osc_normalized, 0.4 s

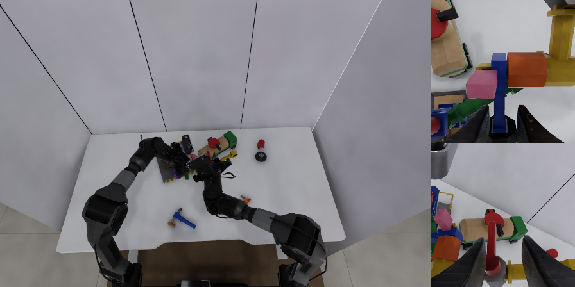R 358 2 283, 91 7 -42, 27 -85 44, 30. L 384 96 195, 17 -47 -86, -95 -31 -2, 24. Camera -105 -28 1071, 56 1 -83, 2 -100 -1

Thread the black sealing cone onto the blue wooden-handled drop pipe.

[0.217, -0.176, 0.101, 0.105, 0.111, -0.155, 0.37, -0.101, 0.041, 0.000, 0.037, 0.048, 0.077, 0.50]
